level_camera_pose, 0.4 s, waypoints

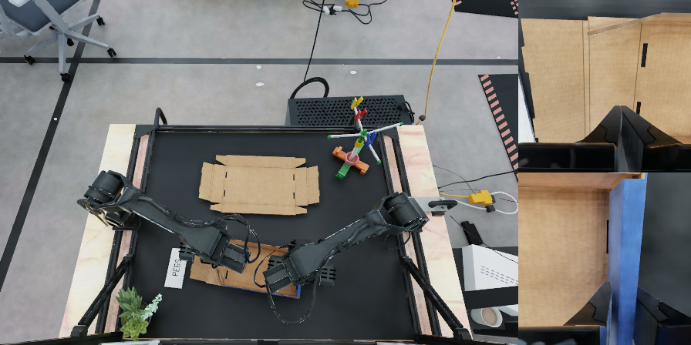R 123 991 115, 8 100 -1, 98 -8 -16, 9. L -127 944 157, -1 100 1, 99 1 -13, 0. Camera 1025, 0 91 42, 100 0 0
R531748279508600499598492484009 L468736289499600501599501487000

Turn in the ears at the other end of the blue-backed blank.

R531748279508600499598492484000 L469736294499600501599501487000
